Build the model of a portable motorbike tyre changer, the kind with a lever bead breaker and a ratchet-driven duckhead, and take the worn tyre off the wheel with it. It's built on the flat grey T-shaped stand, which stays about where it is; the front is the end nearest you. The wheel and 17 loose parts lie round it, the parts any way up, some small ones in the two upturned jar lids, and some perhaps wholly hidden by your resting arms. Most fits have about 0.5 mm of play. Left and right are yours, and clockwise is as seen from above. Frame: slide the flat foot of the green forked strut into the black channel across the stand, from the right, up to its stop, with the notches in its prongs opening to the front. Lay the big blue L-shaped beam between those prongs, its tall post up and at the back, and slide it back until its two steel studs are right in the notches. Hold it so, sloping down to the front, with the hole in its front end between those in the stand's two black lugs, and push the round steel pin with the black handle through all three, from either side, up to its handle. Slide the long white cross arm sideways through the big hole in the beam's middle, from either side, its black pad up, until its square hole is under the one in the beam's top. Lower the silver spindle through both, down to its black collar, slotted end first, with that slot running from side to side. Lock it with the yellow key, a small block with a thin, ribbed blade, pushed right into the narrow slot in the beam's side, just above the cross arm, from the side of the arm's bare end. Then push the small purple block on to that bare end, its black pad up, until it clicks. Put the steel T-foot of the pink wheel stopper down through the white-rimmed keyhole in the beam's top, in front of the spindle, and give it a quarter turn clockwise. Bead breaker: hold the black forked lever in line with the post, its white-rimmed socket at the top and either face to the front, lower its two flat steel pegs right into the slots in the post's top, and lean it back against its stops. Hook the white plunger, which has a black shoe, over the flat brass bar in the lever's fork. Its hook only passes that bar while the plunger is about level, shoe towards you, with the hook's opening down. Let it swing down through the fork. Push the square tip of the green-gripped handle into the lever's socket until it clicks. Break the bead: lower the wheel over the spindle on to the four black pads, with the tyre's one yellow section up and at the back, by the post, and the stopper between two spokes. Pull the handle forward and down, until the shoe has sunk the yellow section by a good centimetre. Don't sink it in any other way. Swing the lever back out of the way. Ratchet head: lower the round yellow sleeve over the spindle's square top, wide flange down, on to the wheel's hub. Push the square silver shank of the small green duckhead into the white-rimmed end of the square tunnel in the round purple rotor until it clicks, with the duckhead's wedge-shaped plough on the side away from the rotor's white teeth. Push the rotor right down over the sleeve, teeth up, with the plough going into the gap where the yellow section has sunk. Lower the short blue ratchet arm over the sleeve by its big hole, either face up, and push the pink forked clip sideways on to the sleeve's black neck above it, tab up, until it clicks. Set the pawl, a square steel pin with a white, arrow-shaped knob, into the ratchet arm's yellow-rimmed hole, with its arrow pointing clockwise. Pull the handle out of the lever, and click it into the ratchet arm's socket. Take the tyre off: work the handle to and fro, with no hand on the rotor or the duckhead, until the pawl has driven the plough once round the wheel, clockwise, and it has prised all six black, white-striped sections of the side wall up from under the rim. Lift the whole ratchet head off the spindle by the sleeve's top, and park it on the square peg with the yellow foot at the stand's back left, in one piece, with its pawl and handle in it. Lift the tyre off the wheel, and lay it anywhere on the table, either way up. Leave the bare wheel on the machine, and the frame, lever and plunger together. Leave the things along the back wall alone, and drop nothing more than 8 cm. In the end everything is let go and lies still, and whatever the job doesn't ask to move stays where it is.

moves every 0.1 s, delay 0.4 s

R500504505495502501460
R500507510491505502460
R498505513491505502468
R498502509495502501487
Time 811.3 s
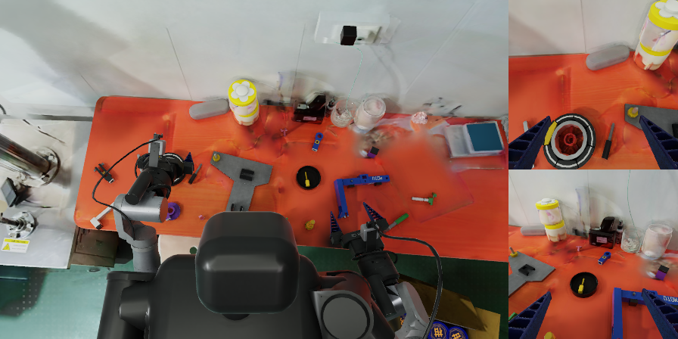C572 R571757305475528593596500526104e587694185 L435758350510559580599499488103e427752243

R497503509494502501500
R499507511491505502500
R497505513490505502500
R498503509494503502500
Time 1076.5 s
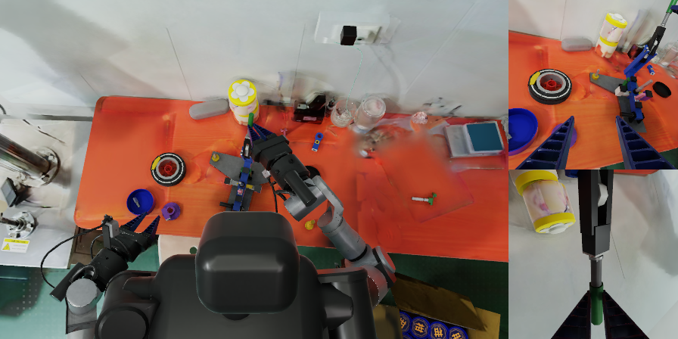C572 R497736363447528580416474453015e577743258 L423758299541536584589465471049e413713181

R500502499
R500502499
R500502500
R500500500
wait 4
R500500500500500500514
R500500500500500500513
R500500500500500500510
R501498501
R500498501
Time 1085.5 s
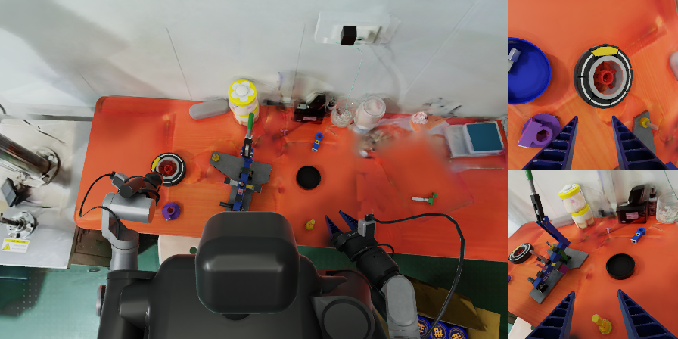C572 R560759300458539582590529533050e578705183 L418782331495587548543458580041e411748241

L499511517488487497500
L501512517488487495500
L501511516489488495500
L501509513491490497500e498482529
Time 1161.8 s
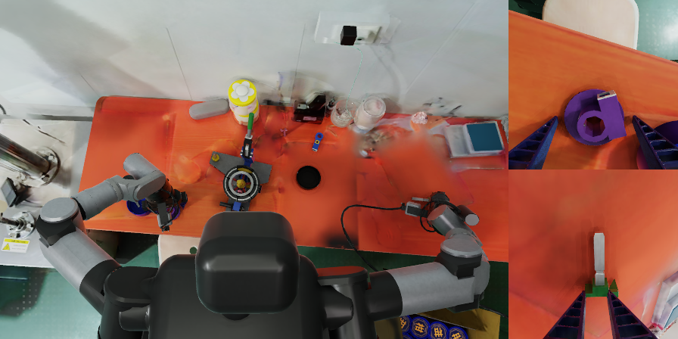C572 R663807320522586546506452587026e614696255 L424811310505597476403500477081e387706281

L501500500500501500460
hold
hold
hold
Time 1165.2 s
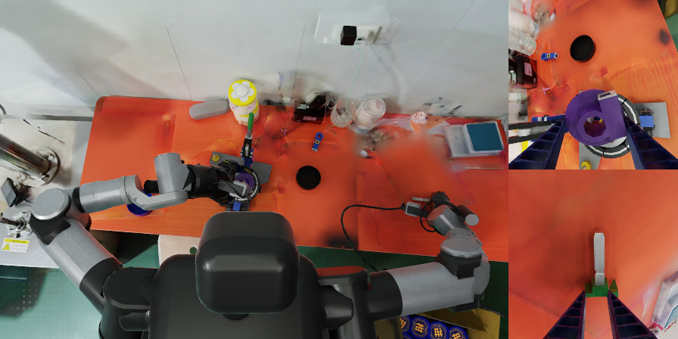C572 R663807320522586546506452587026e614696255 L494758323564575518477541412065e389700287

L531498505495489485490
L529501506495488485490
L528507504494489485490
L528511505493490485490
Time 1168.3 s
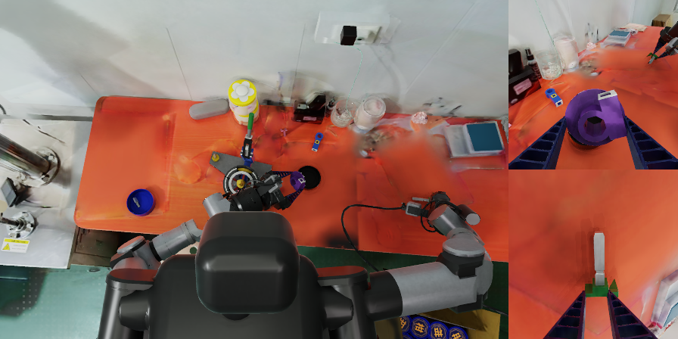C572 R663804320522586546506452588025e614693254 L537775330586523546547501412065e421747263

R500473501504494497490
R499471499505493498490
R500474500504493497490
R502463500507492496490
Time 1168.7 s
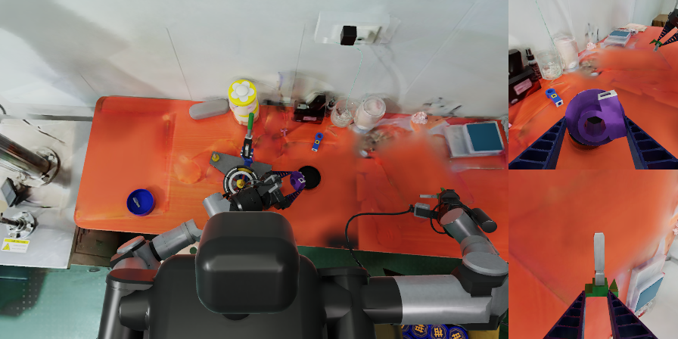C572 R663790320520582553495447584026e616684246 L537775330586523546547501412065e421747263

R500452501508488495490
R503467499506493497490
R503487501503499499490
hold
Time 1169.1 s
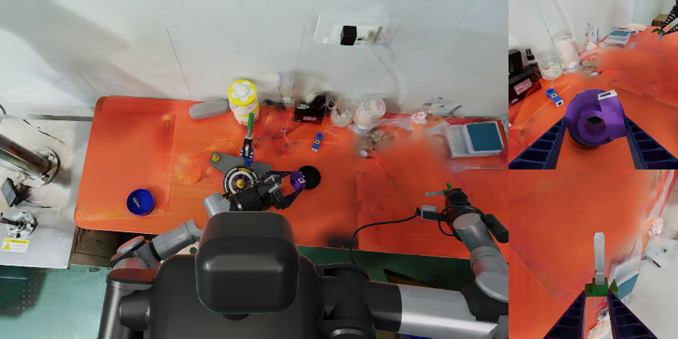C572 R662778320517578561483442580026e616681236 L537775330586523546547501412065e421747263

hold
hold
R493503500500497500490e500502498
R471511503500491500490e498510492
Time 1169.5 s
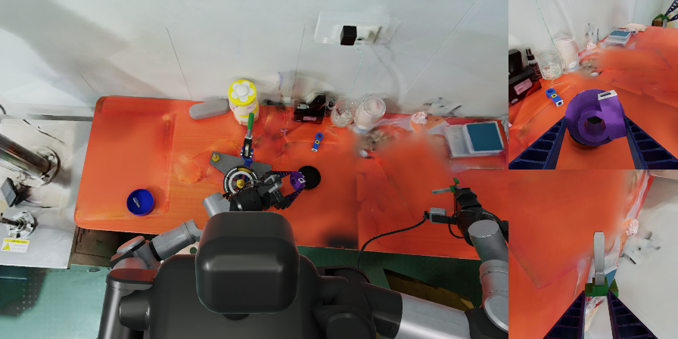C572 R663768320515573567475437574026e615681227 L537775330586523546547501412065e421747263

R440519508502482502490e495523483
R410520517506473502490e492536478
R388513524511468500490e487546477
R370499530516464498490e481553479
R362479534522462494490e475559484
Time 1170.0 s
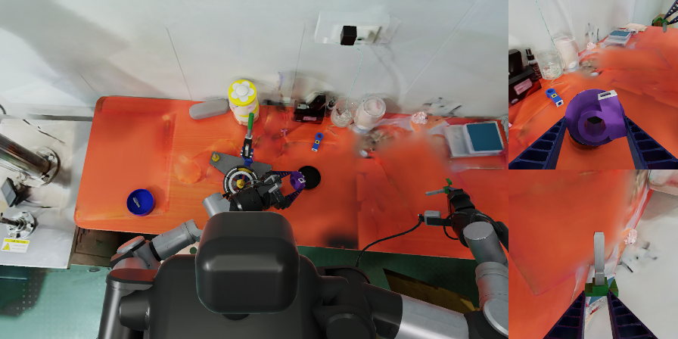C572 R655771321509573568467438571026e614685225 L537775330586523546547501412065e421747263

R364460534528463491490e470560491
R374445529532467489490e467557498
R391438523533474489490e466551503
R412439515530480489490e468542507
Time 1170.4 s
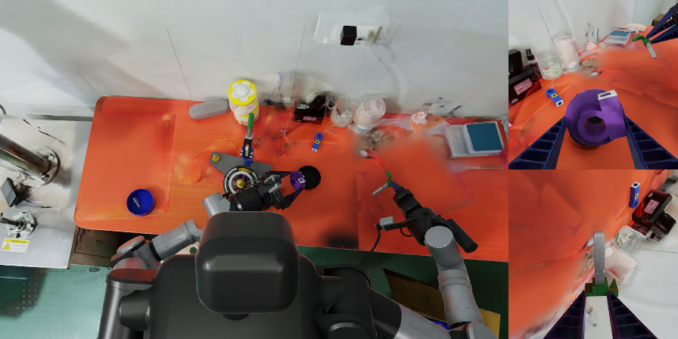C572 R608775330476561575437431536025e608703216 L537775330586523546547501412065e421747263

R436449509524486491490e474531508
R463467505515493495490e484518506
R485486502506497499490e494507502
R496497500
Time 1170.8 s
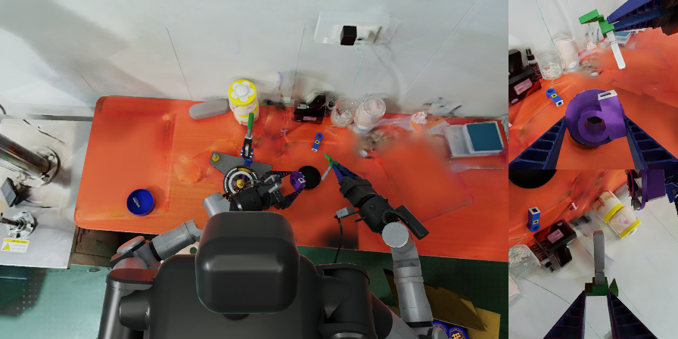C572 R560754339449533580423442475025e595725214 L537775330586523546547501412065e421747263

hold
hold
hold
R499503499
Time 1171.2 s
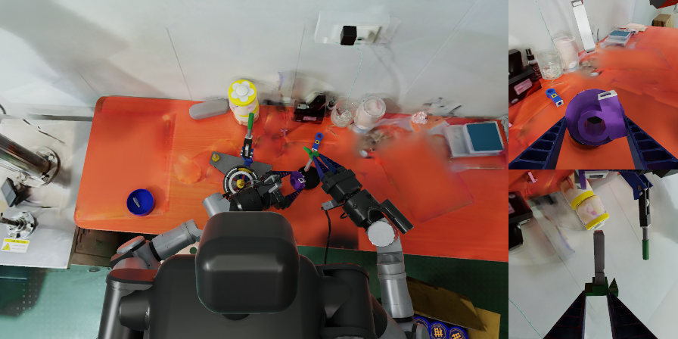C572 R547743341443522579423453458025e589732216 L537775330586523546547501412065e421747263

R498506497
R497507496
R497508495
R497508496
R498507496499501500490
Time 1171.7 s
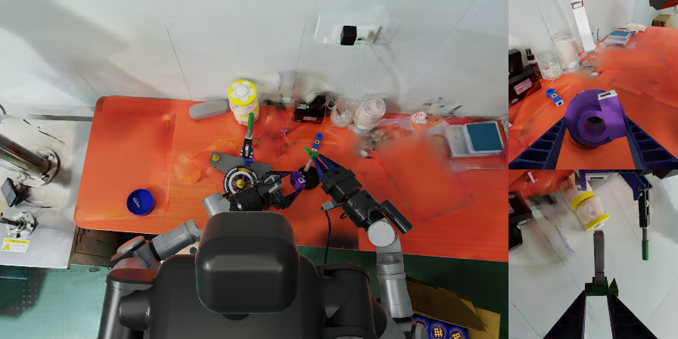C572 R547743341443521579423453457025e588733216 L537775330586523546547501412065e421747263

R498506497
R498505497
R498505497
R498506497
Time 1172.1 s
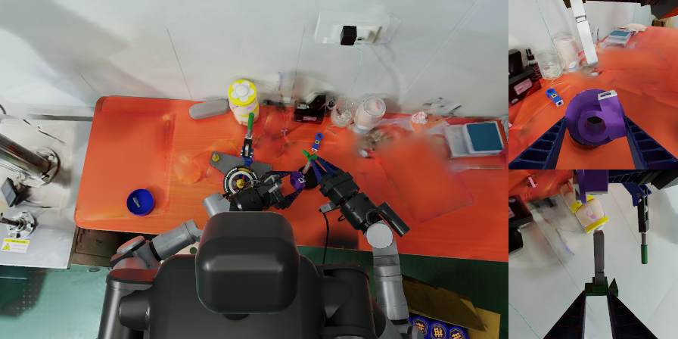C572 R546746339443522580423453458025e586734215 L537775330586523546547501412065e421747263

R498506497
R498506497
R498506497
R498506496
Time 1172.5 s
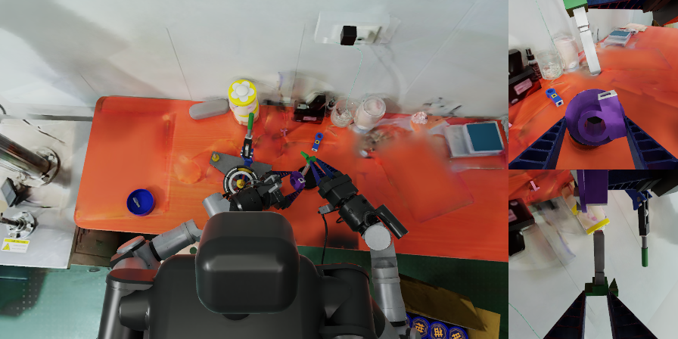C572 R545747339444522580422453458025e585734214 L537775330586523546547501412065e421747263

R498506496
R498506497
R498505497
R499503498
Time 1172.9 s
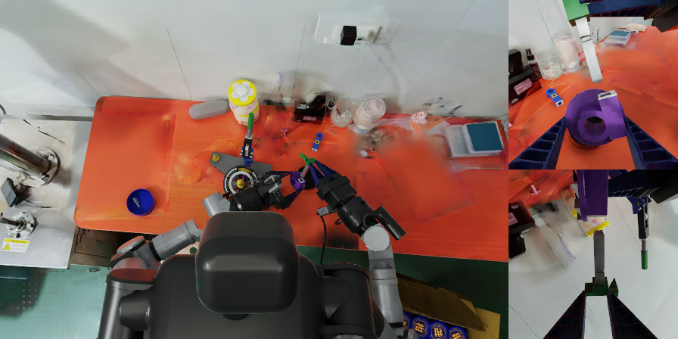C572 R544749338444522580422453458025e584735213 L537775330586523546547501412065e421747263

R499502499
hold
hold
hold
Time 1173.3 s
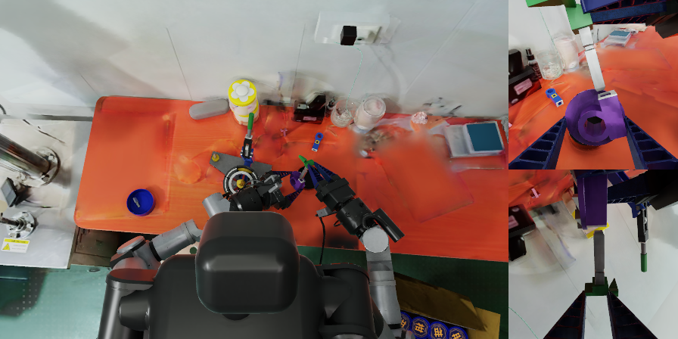C572 R544751337444522580422453458025e583735212 L537775330586523546547501412065e421747263

hold
R501501499
R503502499498500499490
R502501499
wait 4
R500500500
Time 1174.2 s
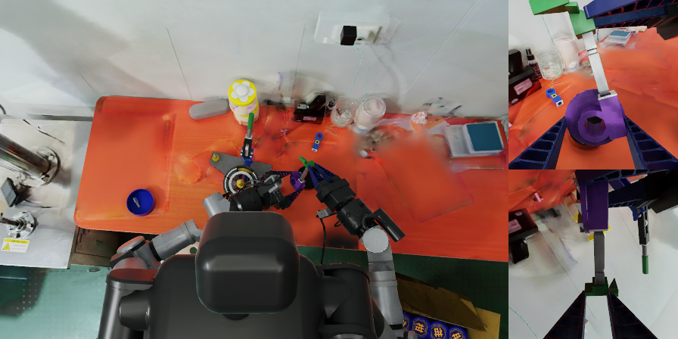C572 R544752336444524579422452459025e584734212 L537775330586523546547501412065e421747263

R500501499
R500502499
R499502499
R499502499
R499503499
R499504498
R498505498
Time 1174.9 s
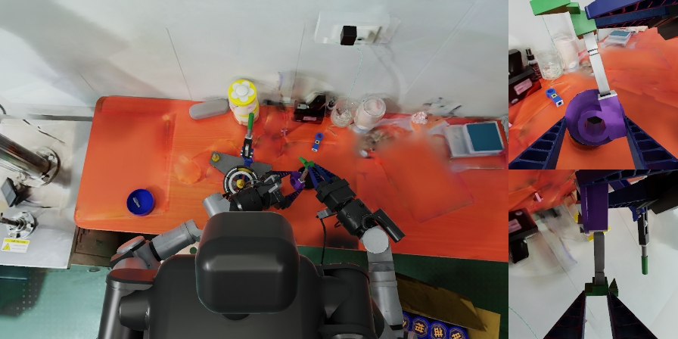C572 R544752336444524579422453459025e583734212 L537775330586523546547501412065e421747263

R498505497
R498504498
R498504498
R498505498
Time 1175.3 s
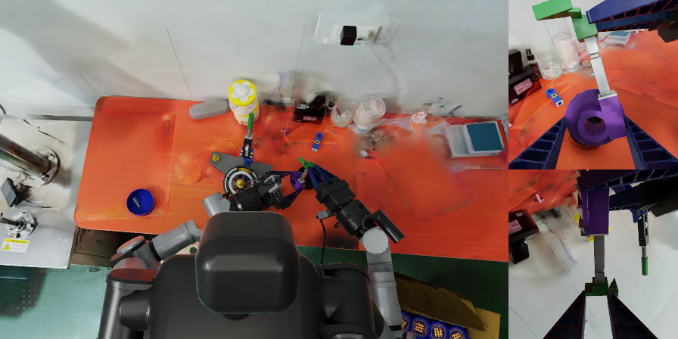C572 R544753336444524580422453459026e583734211 L537775330586523546547501412065e421747263

R498505497
R498505497
R498505498
R498505498
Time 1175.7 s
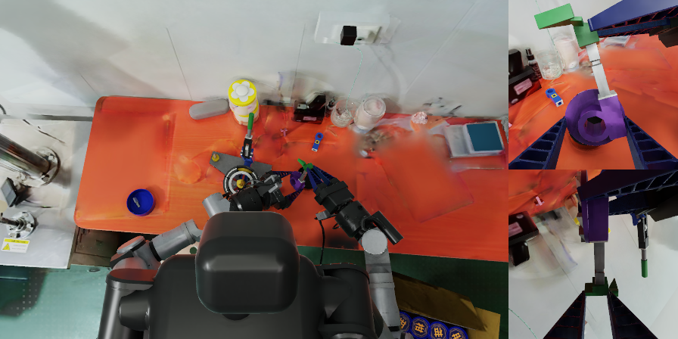C572 R544754335444524580422453459026e582735211 L537775330586523546547501412065e421747263

R498505497
R498505497
R498506497
R498506497
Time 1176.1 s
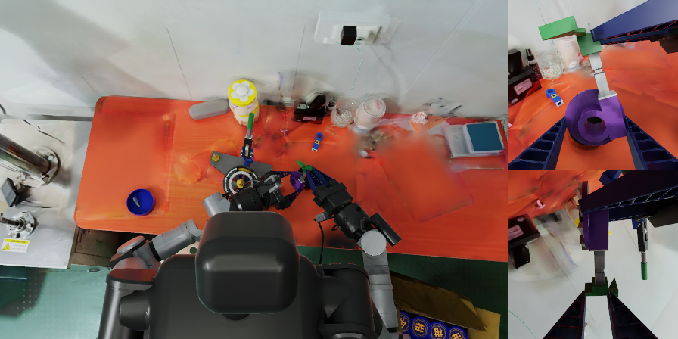C572 R543756334444524580422453459026e580735210 L537775330586523546547501412065e421747262

R498506497
R498505497
R498505497
R498506497
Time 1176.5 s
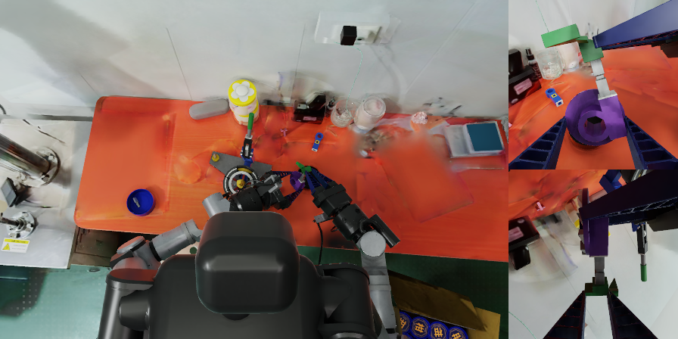C572 R543757333444524580422453459026e579736209 L537775330586523546547501412065e421747262

R498506497
R498506497
R498506497
R498506497
